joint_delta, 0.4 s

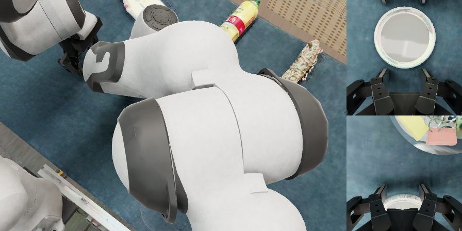R joints 38 39 13 -112 15 159 68, 401 263 18, -5 28 -96, -99 -17 1, 56. L joints -8 18 29 -148 -48 153 100, 376 400 18, 3 -20 -98, -99 -17 1, 56. Camera 55 -116 902, 34 24 -91, 58 -82 0

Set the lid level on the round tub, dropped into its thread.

R508502497507499497505499 L494493501495502502494501
